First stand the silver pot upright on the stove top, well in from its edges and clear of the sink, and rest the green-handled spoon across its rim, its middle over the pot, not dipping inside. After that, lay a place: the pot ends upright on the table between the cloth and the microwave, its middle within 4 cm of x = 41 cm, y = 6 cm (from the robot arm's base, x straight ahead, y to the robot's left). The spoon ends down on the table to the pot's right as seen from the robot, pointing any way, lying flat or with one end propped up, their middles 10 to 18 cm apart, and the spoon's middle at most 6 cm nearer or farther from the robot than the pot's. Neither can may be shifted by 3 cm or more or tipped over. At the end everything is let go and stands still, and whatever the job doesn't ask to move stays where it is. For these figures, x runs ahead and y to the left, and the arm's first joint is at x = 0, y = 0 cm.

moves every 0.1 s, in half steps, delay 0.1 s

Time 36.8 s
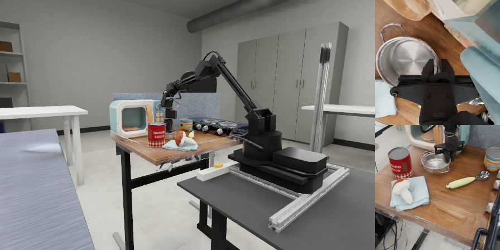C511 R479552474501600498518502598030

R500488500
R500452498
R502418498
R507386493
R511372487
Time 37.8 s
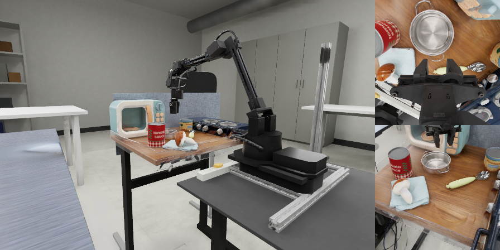C511 R488529463502600497518503598033

R510488497
R504492502
R504496502
R504496502
R504494502
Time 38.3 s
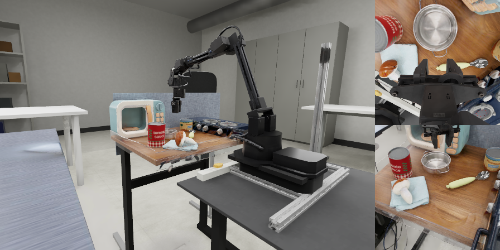C511 R489528462501600497518502598033

R502496502
hold
hold
hold
hold
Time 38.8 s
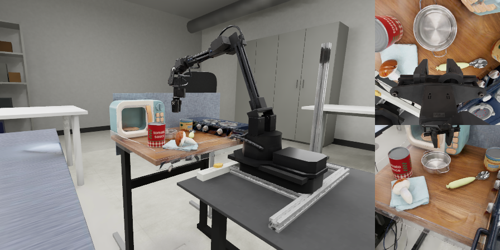C511 R489528462501600498517502598033

hold
hold
hold
hold
hold
